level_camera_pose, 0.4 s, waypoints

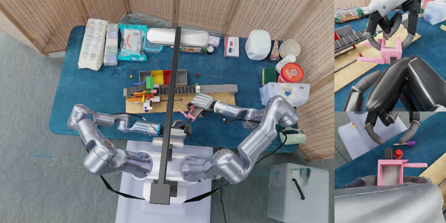R 141 1181 348, -32 84 -44, -80 0 60, 40, tips -13 96 123, -23 134 135, -28 81 85, -45 82 78, -63 85 73. L 93 1171 289, 51 56 66, 80 -2 -61, 30, tips -4 91 121, 14 122 147, 16 84 79, 34 89 74, 51 87 66. Camera 1304, 0 96 29, 100 0 0
R535795337468584456420500560040t500500500i500500500m500500500r500500500l500500500 L523793322551556566580498439030t500500500i500500500m500500500r500500500l500500500

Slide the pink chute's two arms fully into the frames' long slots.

R534795338468584456420500560000 L523793322551556566580498440035t500500499i500499500
